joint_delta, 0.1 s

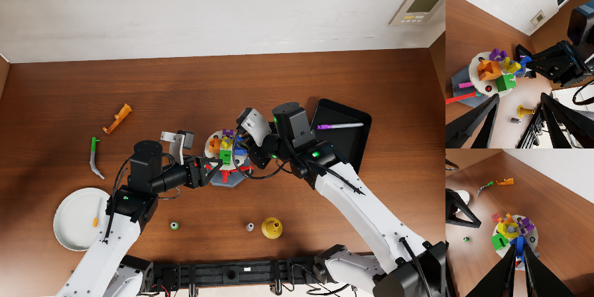R joints 24 79 61 -29 -22 -17, 319 -37 209, 42 60 -68, 78 -62 -6, 14. L joints -17 62 37 -8 39 -30, 267 49 210, 41 -81 -42, -38 -58 72, 64. Camera 30 31 903, 37 -2 -93, -5 -100 0

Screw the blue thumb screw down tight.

R502489505500505503508 L500500500500500500501
